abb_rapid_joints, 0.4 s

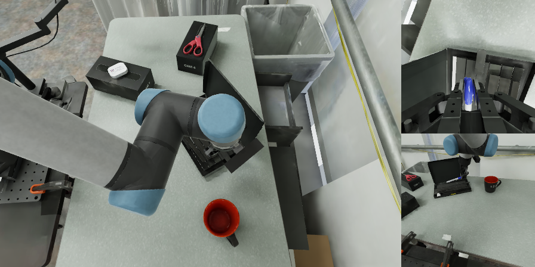R joints -199 -55 95 -133 -72 37, 684 -21 80, 14 27 -95, -81 -52 -27, 13. Camera 597 -280 659, 3 45 -89, 100 -7 -1
MoveAbsJ [-199.4,-55.4,95.4,-132.6,-72.4,37.4], vmax, fine, tool0;
g_MoveTo 12.9;

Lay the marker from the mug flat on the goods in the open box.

MoveAbsJ [-197.6,-53.9,94.9,-129.1,-70.8,44.7], vmax, fine, tool0;
g_MoveTo 0.1;
